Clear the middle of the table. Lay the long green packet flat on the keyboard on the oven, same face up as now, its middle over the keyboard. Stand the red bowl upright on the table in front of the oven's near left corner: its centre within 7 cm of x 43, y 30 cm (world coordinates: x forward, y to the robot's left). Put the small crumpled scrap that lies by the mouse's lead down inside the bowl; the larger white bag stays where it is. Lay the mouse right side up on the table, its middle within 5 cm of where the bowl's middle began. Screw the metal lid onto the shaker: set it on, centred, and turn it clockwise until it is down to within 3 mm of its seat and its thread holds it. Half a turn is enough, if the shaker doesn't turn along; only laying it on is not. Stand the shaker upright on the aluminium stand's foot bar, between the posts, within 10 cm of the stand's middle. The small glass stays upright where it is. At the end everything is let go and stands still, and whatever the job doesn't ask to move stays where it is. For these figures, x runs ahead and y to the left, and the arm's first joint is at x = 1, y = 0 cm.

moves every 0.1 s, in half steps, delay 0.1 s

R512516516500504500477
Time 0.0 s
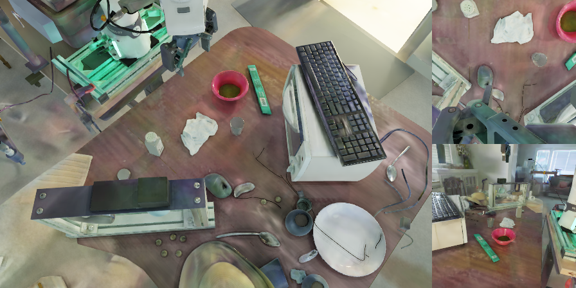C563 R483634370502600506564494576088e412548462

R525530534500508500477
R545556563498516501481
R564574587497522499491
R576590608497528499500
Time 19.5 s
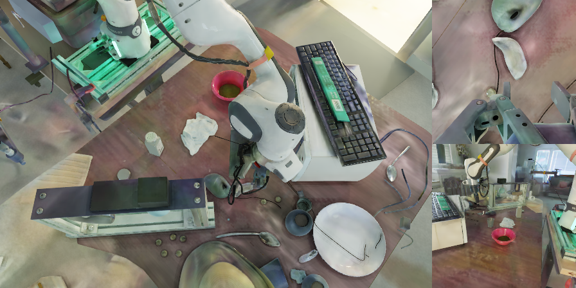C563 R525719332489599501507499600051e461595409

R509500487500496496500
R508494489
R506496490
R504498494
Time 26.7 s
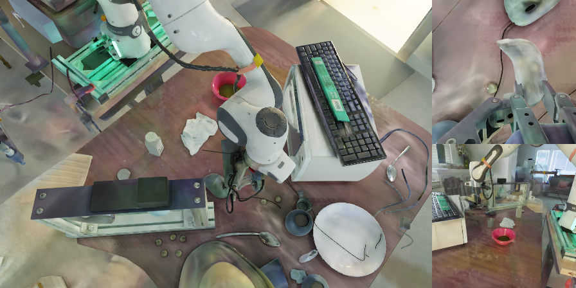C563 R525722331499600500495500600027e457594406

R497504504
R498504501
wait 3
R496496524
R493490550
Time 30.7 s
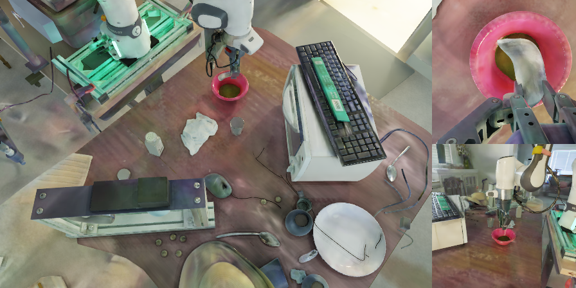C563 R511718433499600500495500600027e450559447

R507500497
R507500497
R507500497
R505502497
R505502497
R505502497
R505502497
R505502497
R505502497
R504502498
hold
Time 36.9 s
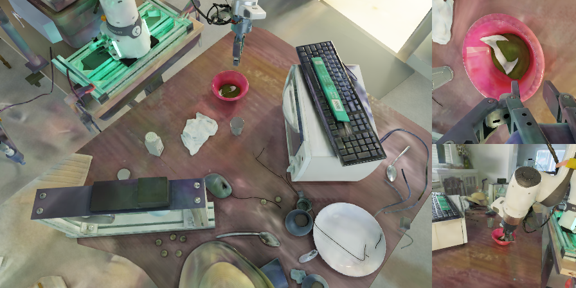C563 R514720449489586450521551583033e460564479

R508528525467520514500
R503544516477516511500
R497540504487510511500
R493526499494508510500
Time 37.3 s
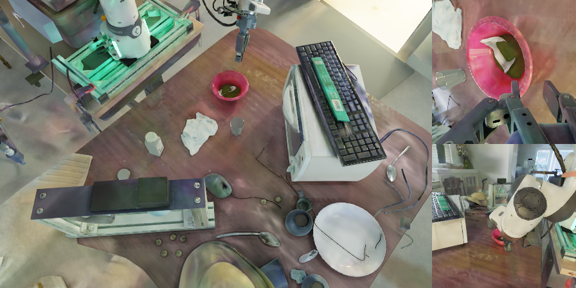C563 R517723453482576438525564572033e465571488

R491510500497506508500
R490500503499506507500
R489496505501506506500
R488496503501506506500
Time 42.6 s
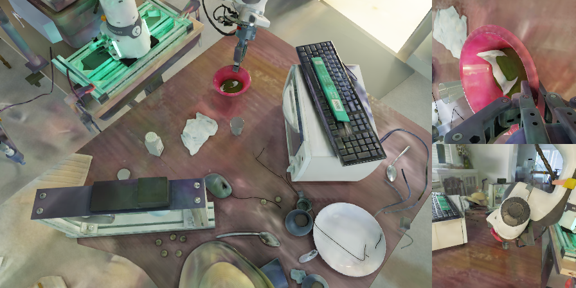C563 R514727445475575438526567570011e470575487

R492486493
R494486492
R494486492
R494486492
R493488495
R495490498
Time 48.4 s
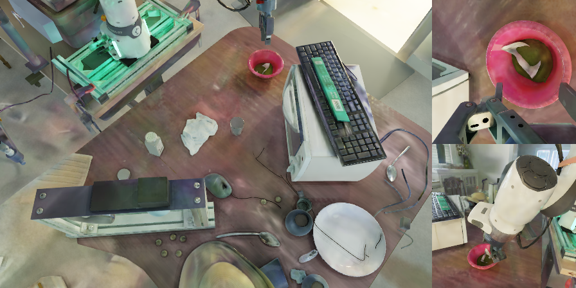C563 R542714466506587450492550586071e464568482

R410490344521526503500
R414494348519526502500
R420494350518528500500
R424492350518528500500
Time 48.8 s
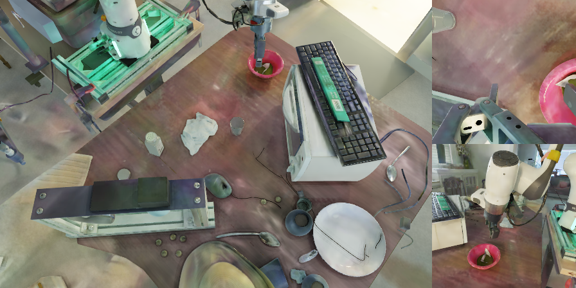C563 R532713438498591458505542591076e461564469

R429490350520528499500
R432490348519528498500
R435490349518526496500
R435492349516526497500
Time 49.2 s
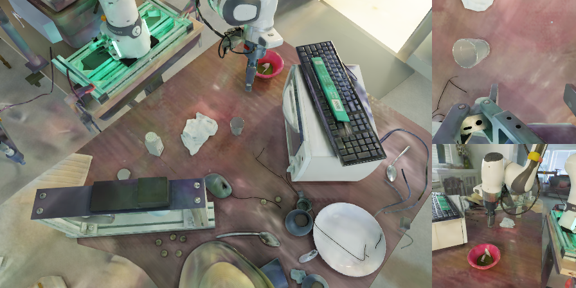C563 R522713409492594467521534592076e459563457

R437494350515526495500
R443494348515526495500
R451498346514526493500
R456502344514526493500
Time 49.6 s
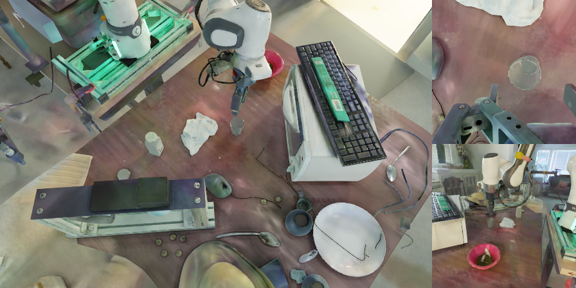C563 R512712384490596475536526589076e457564446

R460508342513526494500
R460512342513526496500
R462518350514524498500
R466524359514524498500
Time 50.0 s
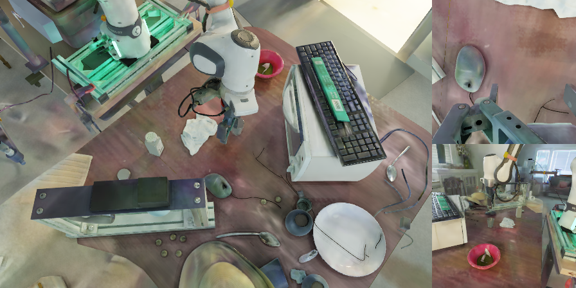C563 R504712361491598481549521585076e455567435

R474534381513520498500
R482542402513516498500
R494550436511510499500
R502552462509506500500
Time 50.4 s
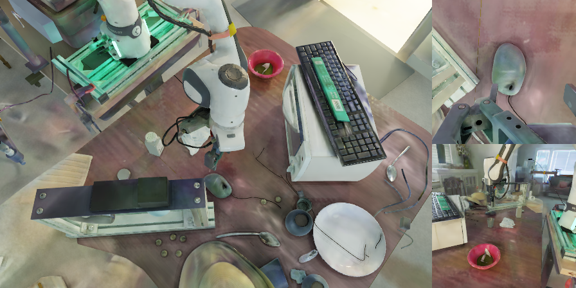C563 R498715341492599486558516580076e455573424

R508538485507502501500
R510524497
R511510504
R507502505
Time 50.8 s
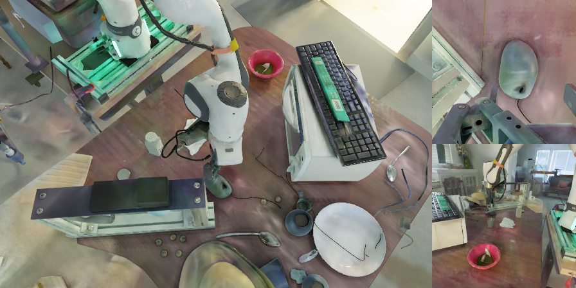C563 R498721337491599487560515579076e457578419

R503500507
R502500508
R502500508
R502500508
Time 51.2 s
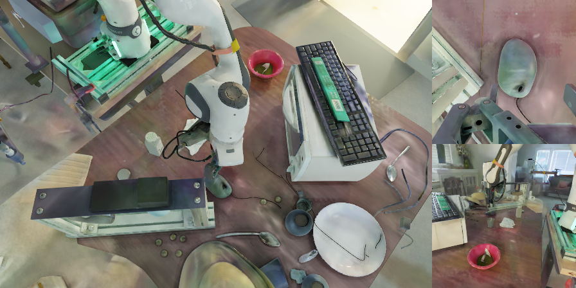C563 R498721337492599488560515579076e457579419

R502500508
R501500506
hold
hold
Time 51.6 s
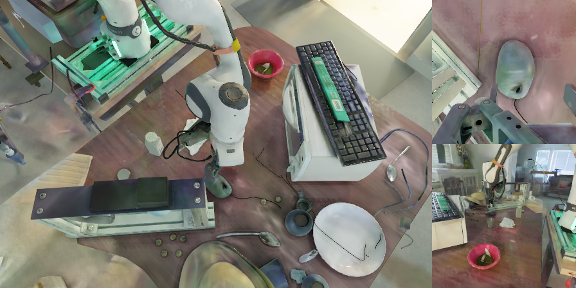C563 R498721338491599489560514579076e458579419

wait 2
R501518488495506503500
R500536478490512507500
R498550472488514508500
R499558470488514508500
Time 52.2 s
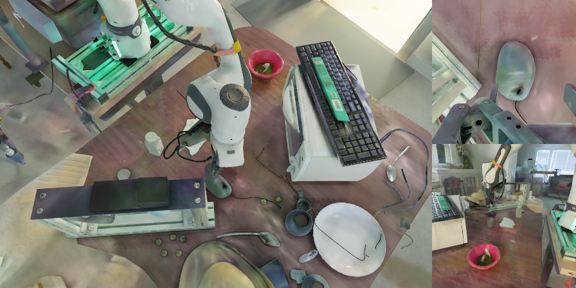C563 R498722338490599489561515578076e459580419

R499556470489510505500
R497552470488508503500
R495548471490506503500
R494546474492504502500
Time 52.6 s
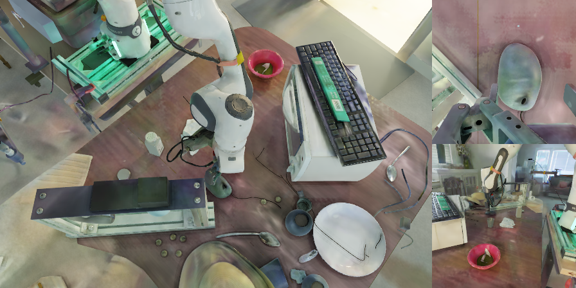C563 R498730336487598488564518575076e463586417

R495544476491502500500
R497544475493502499500
R495542476493504499500
R495540476493504499500
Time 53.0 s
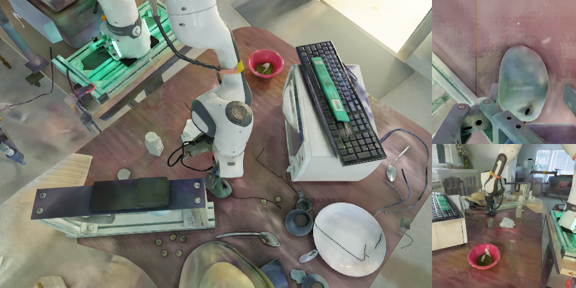C563 R497736335485598488563519575076e465591415

R497530479492504497500
R499518480494504496500
R501510484494504496500
R501504484494504496500
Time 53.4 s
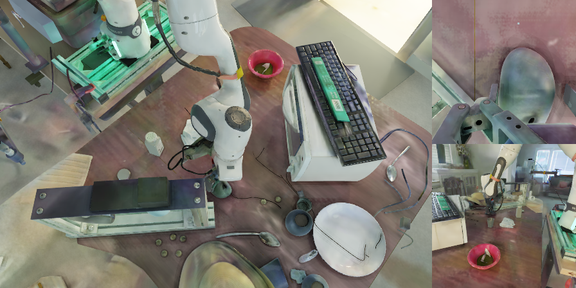C563 R496741334485598487563520575076e466594414

R502502486494504496500
R501504488494504496500
R499504489494504496500
R499504489495504498500
R499504489495504498500
R499504489495504498500
R499504489495504498500
R499504489495504498500
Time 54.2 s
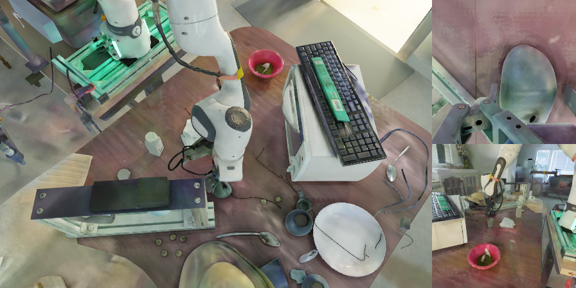C563 R497740333485598487563520575076e466594414

R497504490495504498500
R497504493
R497502495
R498500496
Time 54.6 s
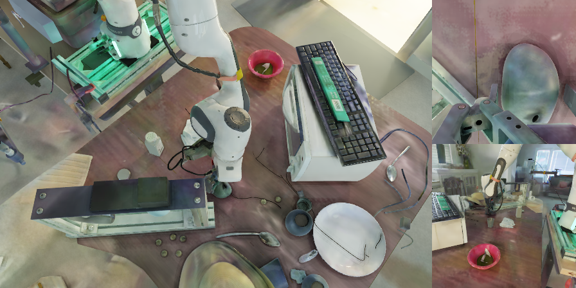C563 R497741332486598486565520573076e466595414

R498498496
R498498496
R498498496
hold
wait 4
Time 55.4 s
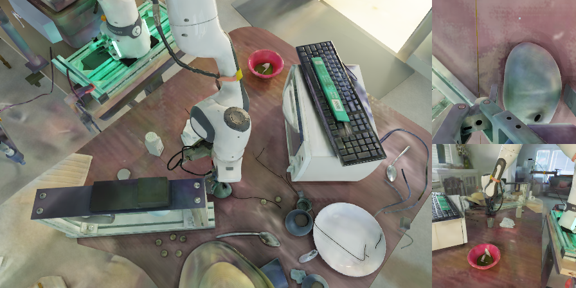C563 R497741332486598485565521573076e466595413

R498500501500498500460
R498500501500498500460
R498500501500500500460
R499500503502500499460
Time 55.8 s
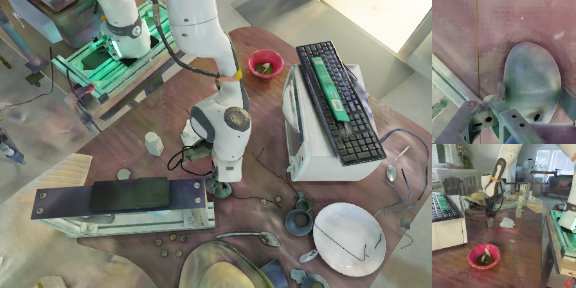C563 R497741332486598484565521573061e466595413

R499500503502500499460
R499500503502500499460
hold
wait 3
R502482508
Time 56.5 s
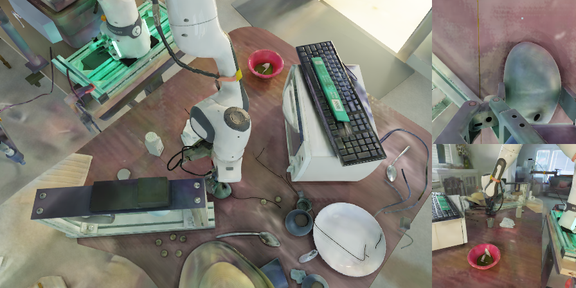C563 R496741331486598484565521573061e466595413

R506464513
R510438526
R513416536
R509408547
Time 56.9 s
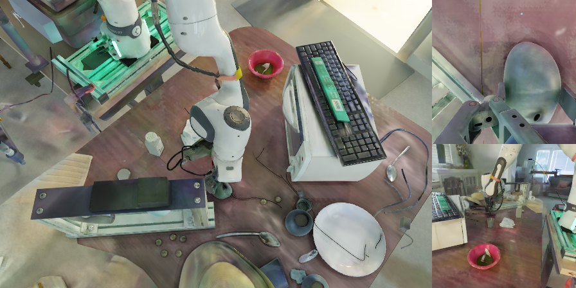C563 R497738331487598484565521573061e465593414

R503410554
R497424550
R490440545
R485460534
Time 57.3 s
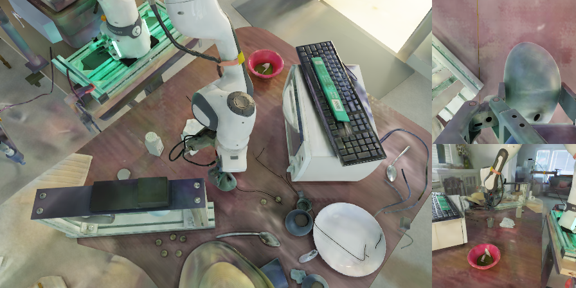C563 R500728335488598484565519574061e463586418

R484474527
R484482523
R487484519
R488482517
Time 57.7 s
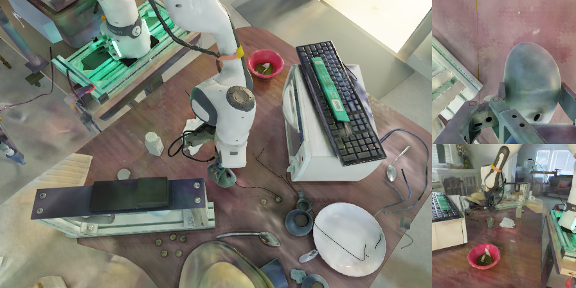C563 R500726336488598485565519574061e462583419

R490482516
R492482515
R492482515
R492482515
R492482515
R492482515
R492482515
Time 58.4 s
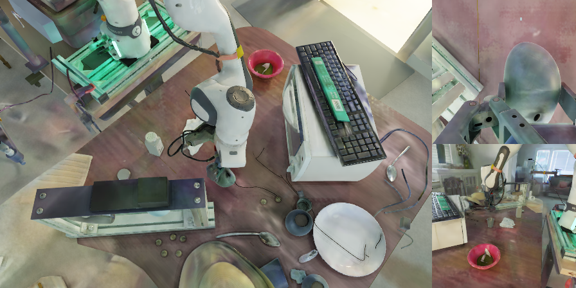C563 R499726337488598485565520574061e463583420

R495486513
R497492508
R495496504
R496500502
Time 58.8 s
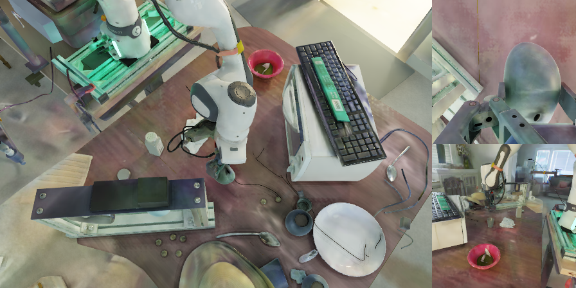C563 R499724338487598485565520573061e462581421

hold
hold
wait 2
R501490521500502500490
R505478542500504500490
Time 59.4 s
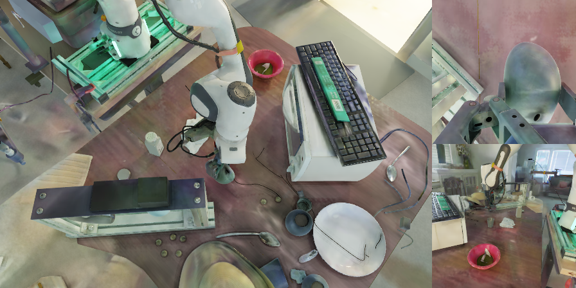C563 R499724339486598485565520573061e462580422

R508460578500508500490
R511444606500510500490
R512434636500512500490
R511428654500514500490
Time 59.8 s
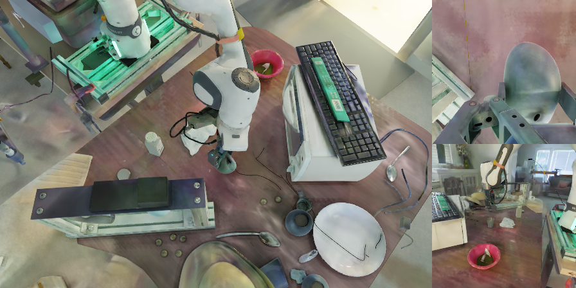C563 R501719348485598485568521571061e462576428

R510434666501516497490
R508442671501518497490
R506460670501518497490
R506474670501518497490
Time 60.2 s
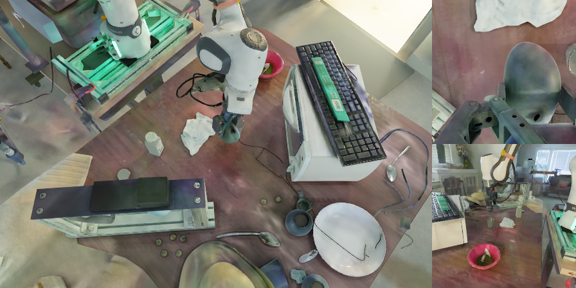C563 R504711373484598486573521565061e457565441

R507494667501518497490
R510506664499518498490
R511524657499518498490
R517536651499516498490
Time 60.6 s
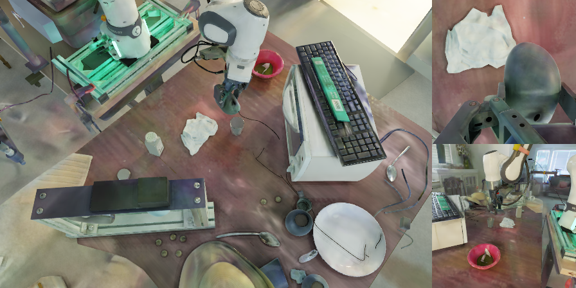C563 R505711399482598488579522558061e453560451

R521550636500516496490
R525560621499514494490
R523572591499512494490
R523582567500510496490
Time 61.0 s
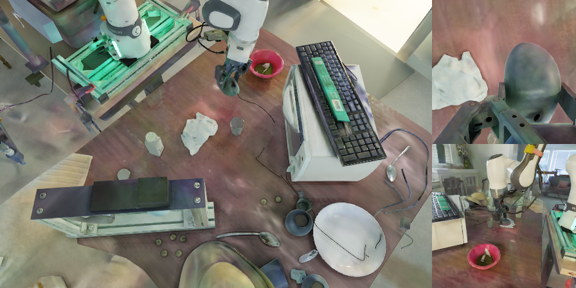C563 R506717421480597489582522552061e455560456

R522592541500508496490
R522598523500506496490
R524592508500504496490
R527582500
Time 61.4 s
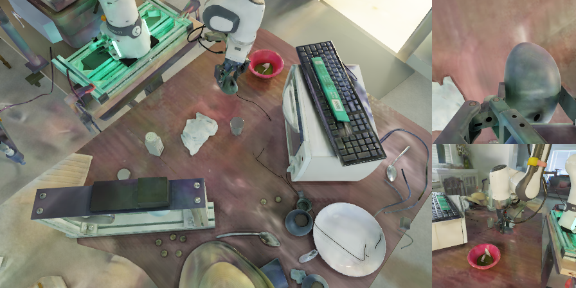C563 R505728429481597489584522550061e463565459

R530566497
R531554494
R531546494502504495490
R529542495502504495490
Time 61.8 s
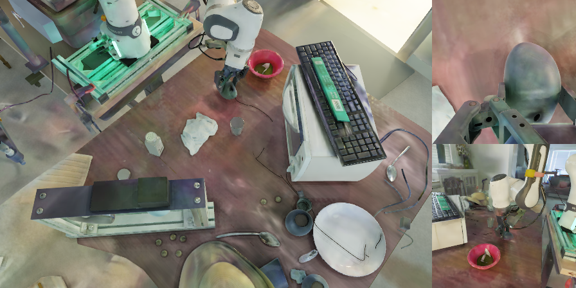C563 R505736430480597489584523550061e469571459

R527534496502504495490
R527528496502504495490
R525522497502504495514
R525518497502502495514
